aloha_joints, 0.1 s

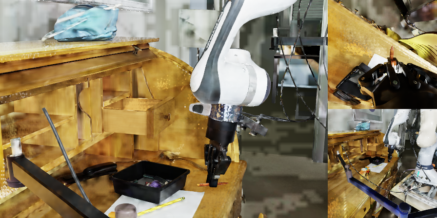R joints -3 10 -4 -152 33 166 -88, 423 -64 61, 10 11 -99, -76 65 -1, 9. Camera -77 824 468, 58 -79 -21, -80 -59 0
[-0.047, 0.171, -0.068, -2.661, 0.582, 2.898, -1.532, 0.11]

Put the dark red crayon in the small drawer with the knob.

[-0.048, 0.174, -0.067, -2.657, 0.585, 2.902, -1.536, 0.00]
